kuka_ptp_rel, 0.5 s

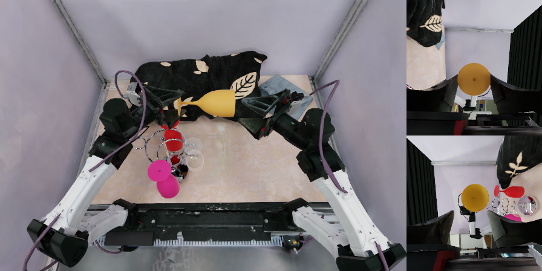R joints 20 48 55 -8 -26 89, 239 -113 414, 70 71 -1, -1 0 -100, 89. L joints -23 57 58 -2 23 -90, 280 82 407, 71 -71 -3, 2 -1 100, 77. Camera -155 -8 959, 50 3 -87, 0 -100 -3

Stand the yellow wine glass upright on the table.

R: PTP_REL {A1 0.06, A2 0.11, A3 0.10, A4 0.44, A5 -0.28, A6 0.13}
L: PTP_REL {A1 -0.54, A2 -0.21, A3 -0.23, A4 0.07, A5 -0.65, A6 0.03}
L: GRIP(62.3)
